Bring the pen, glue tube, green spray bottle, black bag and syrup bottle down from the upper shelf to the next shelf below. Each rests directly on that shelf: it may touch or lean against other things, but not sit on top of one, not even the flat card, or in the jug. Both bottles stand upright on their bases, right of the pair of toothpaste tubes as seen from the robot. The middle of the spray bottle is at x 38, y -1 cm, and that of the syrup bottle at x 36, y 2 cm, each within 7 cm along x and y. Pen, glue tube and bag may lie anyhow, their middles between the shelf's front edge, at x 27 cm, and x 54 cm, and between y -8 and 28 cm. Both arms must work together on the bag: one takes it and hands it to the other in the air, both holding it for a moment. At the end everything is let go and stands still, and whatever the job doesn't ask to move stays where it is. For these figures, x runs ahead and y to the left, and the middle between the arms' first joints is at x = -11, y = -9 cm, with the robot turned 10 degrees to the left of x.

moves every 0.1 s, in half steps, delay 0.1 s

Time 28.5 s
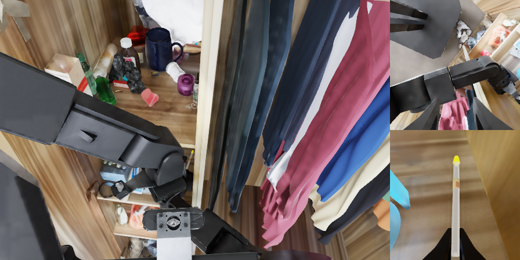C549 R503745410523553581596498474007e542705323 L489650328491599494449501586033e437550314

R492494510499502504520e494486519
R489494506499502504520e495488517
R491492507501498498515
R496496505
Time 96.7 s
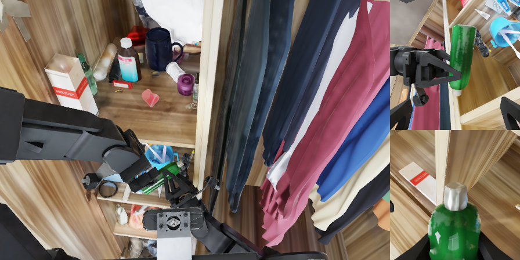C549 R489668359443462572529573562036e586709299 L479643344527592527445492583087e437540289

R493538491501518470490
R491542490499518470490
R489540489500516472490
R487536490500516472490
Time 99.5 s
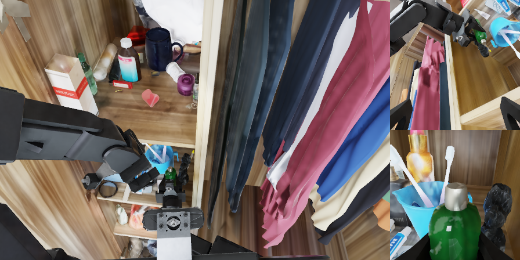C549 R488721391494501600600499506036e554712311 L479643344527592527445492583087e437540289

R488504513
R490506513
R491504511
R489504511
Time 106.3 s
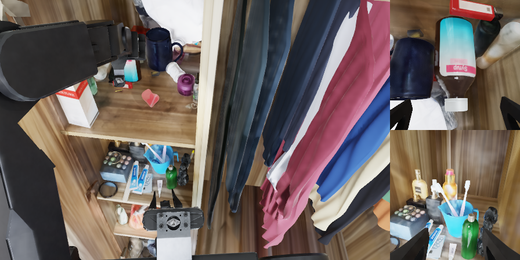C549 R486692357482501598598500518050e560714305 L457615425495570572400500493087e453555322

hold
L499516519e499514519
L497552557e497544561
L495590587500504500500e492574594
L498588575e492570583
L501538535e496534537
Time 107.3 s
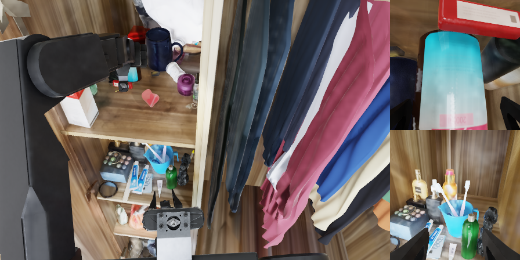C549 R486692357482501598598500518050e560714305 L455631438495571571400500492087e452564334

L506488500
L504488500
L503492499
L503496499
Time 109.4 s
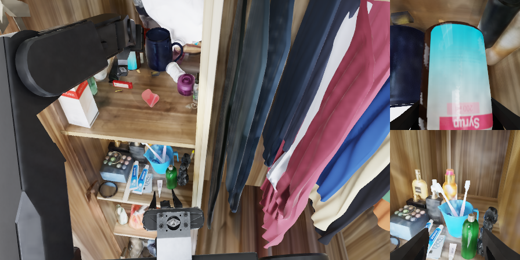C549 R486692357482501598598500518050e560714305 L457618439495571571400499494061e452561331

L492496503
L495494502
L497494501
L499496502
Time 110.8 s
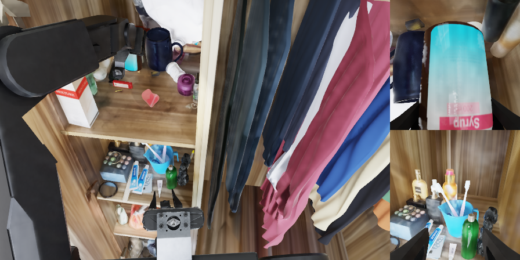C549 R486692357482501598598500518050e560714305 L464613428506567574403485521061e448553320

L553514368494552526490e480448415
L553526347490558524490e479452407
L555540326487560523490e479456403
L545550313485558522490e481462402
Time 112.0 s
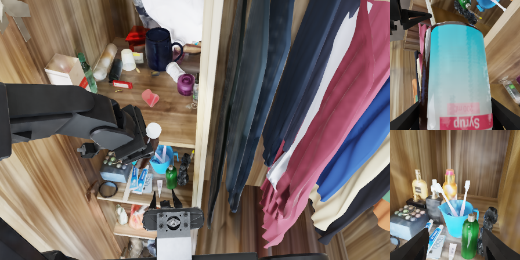C549 R486692357482501598598500518050e560714305 L481629352537585537466476591061e440539280

L495506496
L494508493
L494506493
L496506494
L498504495
L497504497
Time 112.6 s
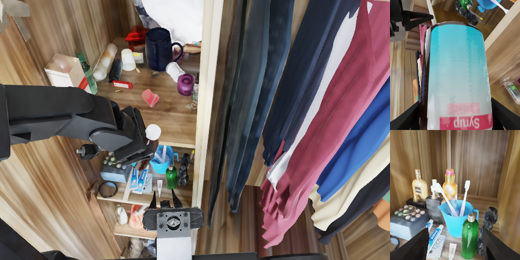C549 R486692357482501598598500518050e560714305 L481629351536586537466476591061e439539280

hold
hold
hold
hold
R499480493500496504524
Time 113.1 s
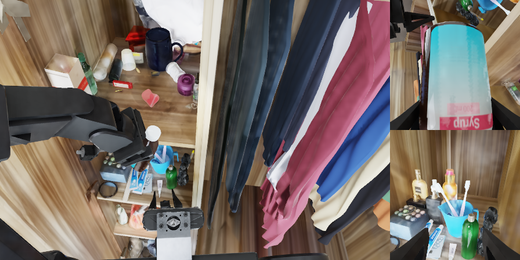C549 R486691356482501598598500518056e560714305 L481629351536586536466476591061e439539280

R497462486503492508524
R498426473507486514513
R496404466510484519500
R499386461512480524500
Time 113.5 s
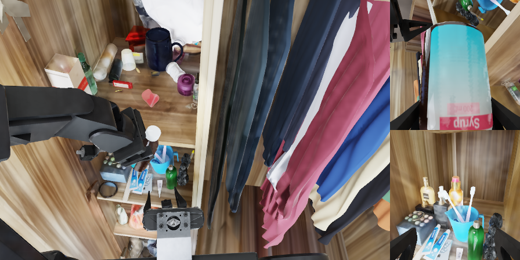C549 R485681352476497597597507525073e560714305 L481629351536586536466476591061e439539280

R495378459512478524500
R496370457514478525500
R492368456513478527500
R489368463513478527500
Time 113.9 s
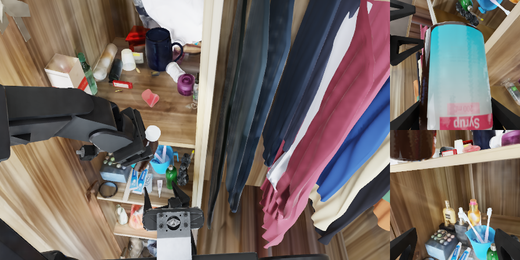C549 R484657343461486591589519541073e554712310 L481629351536586536466476591061e439539280

R490370472513478527500
R477394514509486521500
R466422553506492513500e451438605
R469452555507500505500e476444592
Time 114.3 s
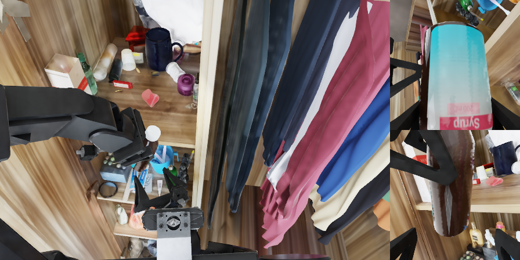C549 R480640345454479586582528550073e545709318 L480629351536586537466476591061e439539280

R478476534507502499500
R483500521
R484496517
R487490516
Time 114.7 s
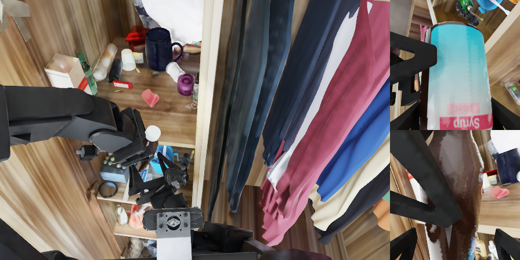C549 R477638351455477586582526550073e543702329 L480629351536586536466476591061e439539280

R487488516e495474533
R487490516e497472535
R484490513
R486500507501498496460
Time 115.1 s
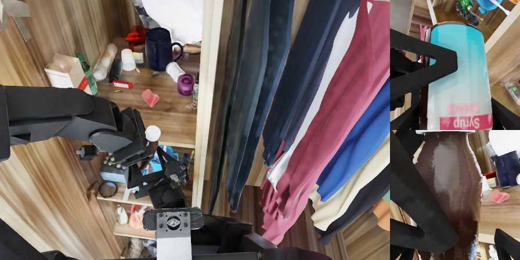C549 R476636353456476586582528550073e543700332 L480629351536586536466476591061e439539280

R490500503501498498460
R493498501503500499460
R495500502501500498460
R496502505501500498460
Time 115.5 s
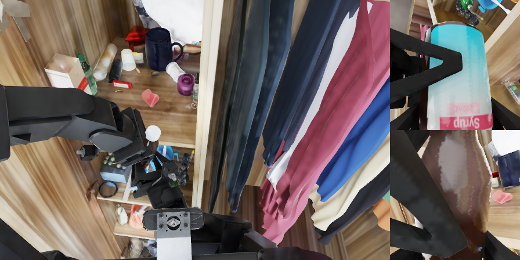C549 R476636353455476586582527551047e543699333 L481629351537586537466476591061e439539280

R496500505501500498460
R497500503
hold
hold
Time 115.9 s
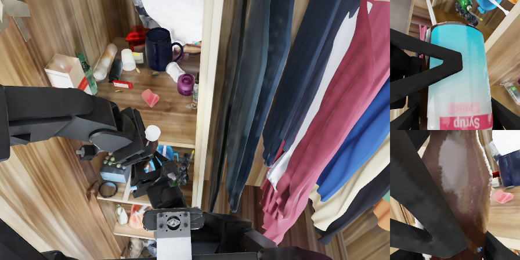C549 R475636354455476586582527551047e543698333 L480629351536586537466475591061e439539280

hold
L501500498500500500521
L501500498500500500521
L501500498500502500519
R503496497
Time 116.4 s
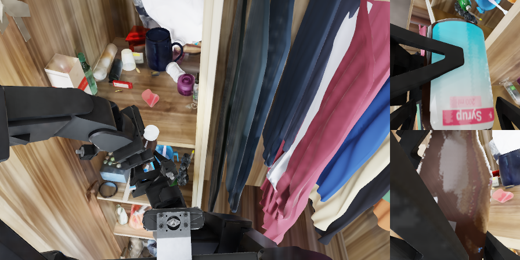C549 R475637354455477586582526550047e543698333 L480629351536586537466475591080e439538280

R501496496
R501496498
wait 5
R507516505
R513534510
R519562516498504495490
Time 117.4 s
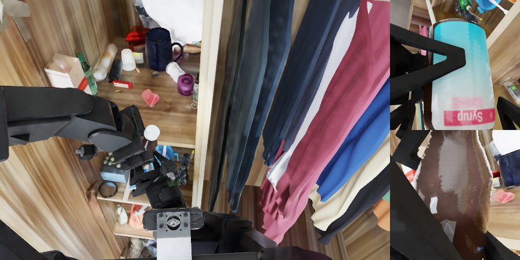C549 R476639355455475586582527551047e547699333 L480629351536586537466475591080e439538280

R523576518496506494490
R517582516494506493490
R514590512492510488490
R511590509492516488490
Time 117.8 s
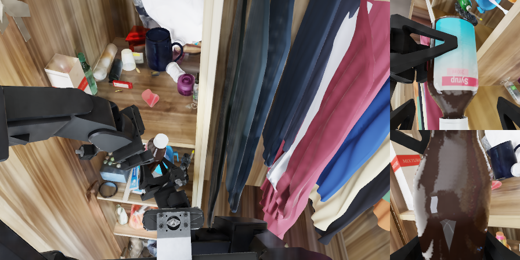C549 R480652358459477588585526546047e555701330 L480629351536586537466475591080e439538280

R510592506492516488490
R507570505493512491490
R509570506492514488490
R510576502490518487490e504538437
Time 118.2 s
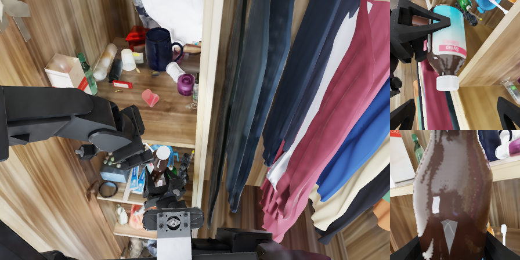C549 R481662359465481592589524538047e558706323 L480629351536586537466475591080e439538280

R511592500488520487490e501544423
R510574502489516491490
R507562503493516491490
R511562504495520491490
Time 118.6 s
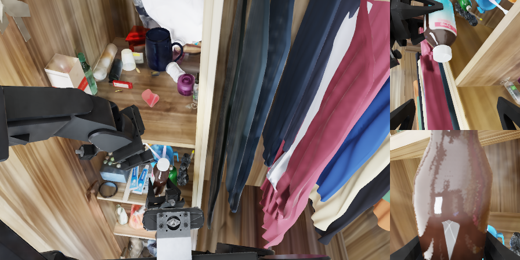C549 R484677360476489596595518526047e558712312 L480629351536586537466475591080e439538280

R508584501489522489490e486532428
R500566496493514491490e485530431
R503562497490516492490
R506566500493518491490
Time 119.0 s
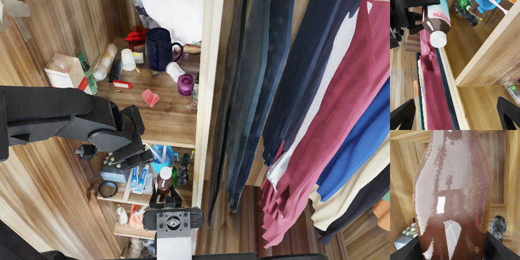C549 R486690360487494599598512514047e557715303 L480629351536586537466475591080e439538280

R506578500491522490490
R498570495489514491490e475518438
R499566497490514492490e472518435
R511572500487520495490
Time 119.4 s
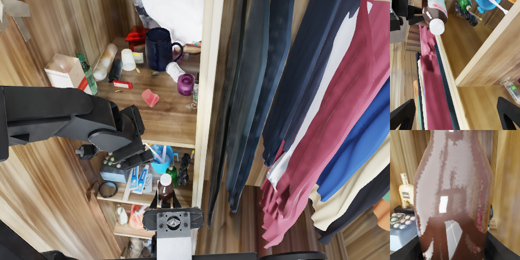C549 R487700360497497600600508504047e554717298 L480629351536586537466475591080e439538280

R507586503487522490490
R503562499492514493490
R503558510492512493490e471508458
R511560522493516495490e470506462
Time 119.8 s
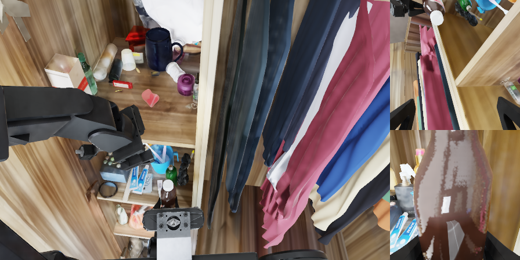C549 R489711362507499600600502493047e549718292 L480629351536586537466475591080e439538280

R517576526488520497490
R514564534493514495490
R520556547495514496490
R516540547497512497490
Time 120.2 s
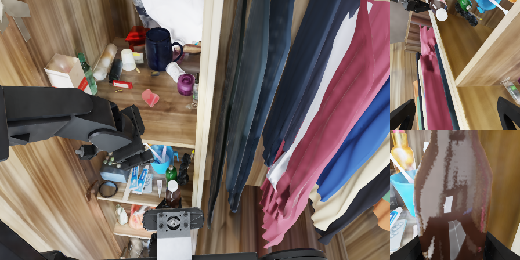C549 R495725371519504598598499481047e545718290 L480629351536586537466475591080e439539280

R510530545498510499490
R507530535498506499490
R504530527498506499490
R504526523
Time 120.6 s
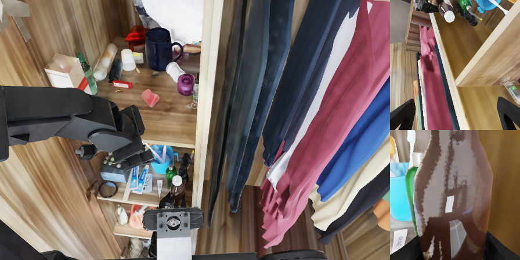C549 R497729377523503597597499477047e543718292 L480629351536586537466475591080e439539280

R498516514
R496514509
R494512509e495496517
R495514507e496496520
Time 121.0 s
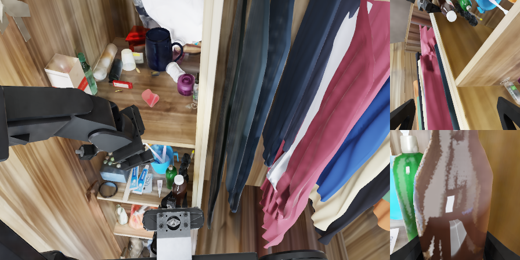C549 R498734379525506597597500475047e542718293 L480629351536586537466475591080e439539280

R494508509
R498514506
R502520505
R503516503
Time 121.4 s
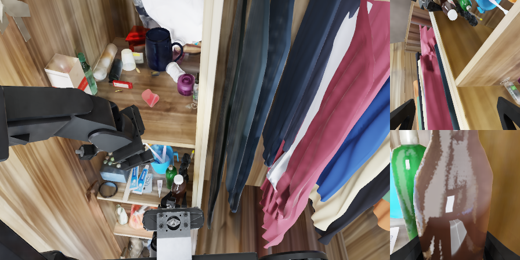C549 R497735381524504597597500476047e541717295 L480629351536586537466475591080e439539280

R501506503498502499515e498496514
R497504501497502501515e498496514
R496502500500500500514
R496510494
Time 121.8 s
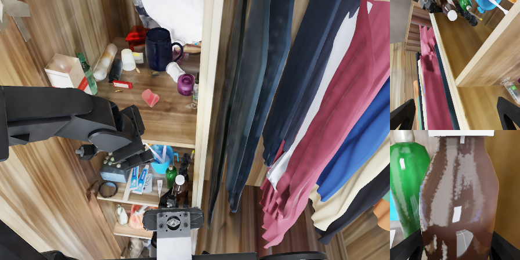C549 R497734382525503597597501475061e541717297 L480629351536586537466475591080e439539280

R501516492
R499512493
R498508495
R500506496
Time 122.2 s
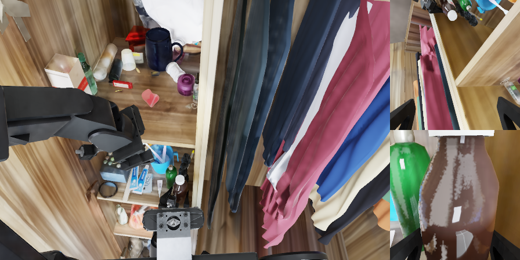C549 R498735382525503597597500475061e541717297 L480629351536586537466475591080e439539280

R500506496
R498504495
R497504497
hold
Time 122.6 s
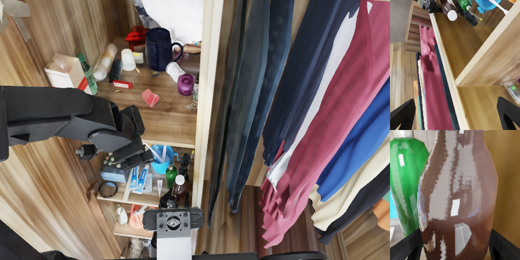C549 R498736382525504597597500475061e541717296 L480629351536586537466475591080e439539280

hold
R494492483
R492486467
R482472448500496500500
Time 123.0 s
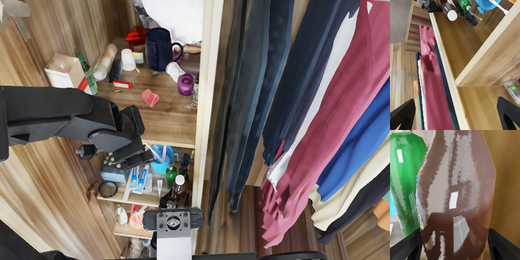C549 R497736377526506596597499474061e541717295 L480629351536586537466475591080e439539280

R477458439502494501500
R480454447506492502500
R484444442506486500500
R486426434505480498500
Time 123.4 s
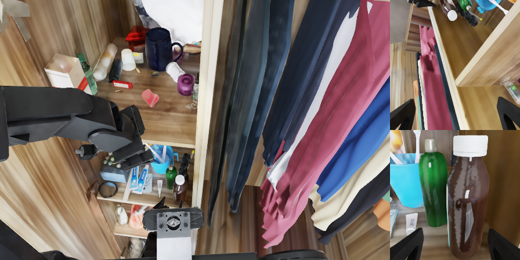C549 R491728367522507597598499478061e542717293 L480629351536586537466475591080e439539280

R484402444506480500500
R486380466510486502500e523496522
R488384493512490503500e506508459
R517436483493506506500
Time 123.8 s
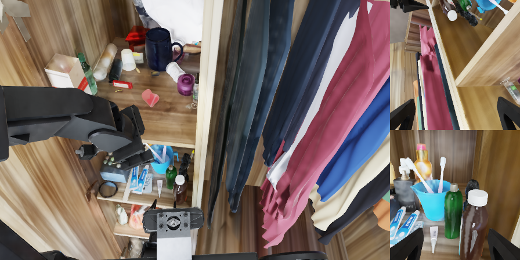C549 R488707357511504599599497489061e546718294 L480629351536586537466475591080e439539280

R510460485
R508474501501504509500
R508488507
R506488507
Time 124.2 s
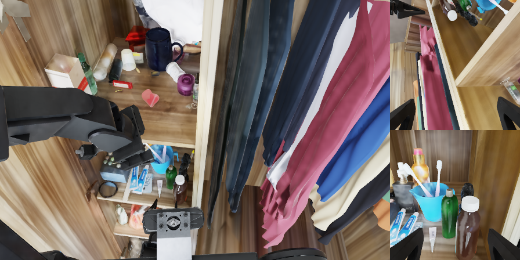C549 R488705355512506599599498488061e546719287 L480629351536586537466475591080e439539280

R506490507
R506488507
R504492506
R502494505
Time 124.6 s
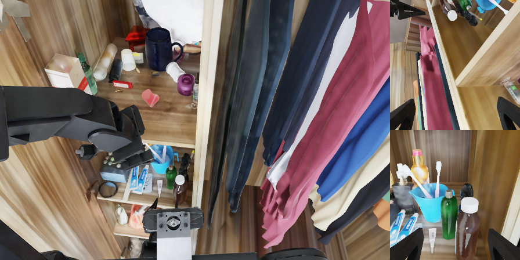C549 R488704356512505599599499488061e546719287 L480629351536586537466475591080e439539280

R503496503
hold
hold
hold
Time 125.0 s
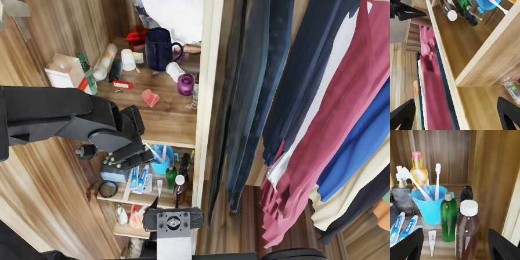C549 R489704356513505599599500487061e546719288 L480629351536586537466475591080e439539280

hold
hold
hold
hold
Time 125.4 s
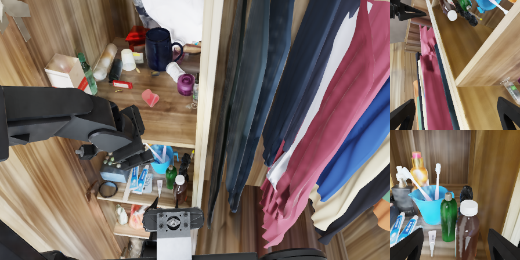C549 R489704356513505599599500487061e546719288 L480629351536586537466475591080e439539280

hold
hold
hold
hold
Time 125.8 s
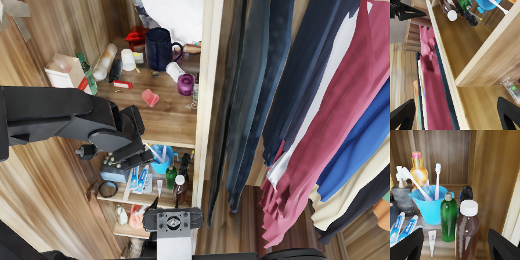C549 R489704356513505599599500487061e546719288 L480629351536586537466475591080e439539280

hold
hold
hold
hold
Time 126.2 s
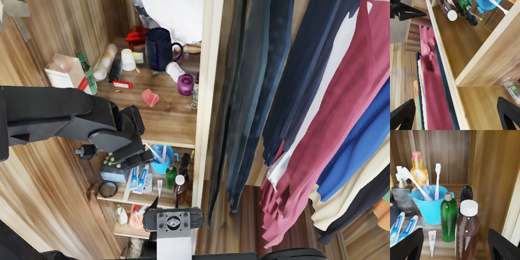C549 R489704356513505599599500487061e546719288 L480629351536586537466475591080e439539280

done
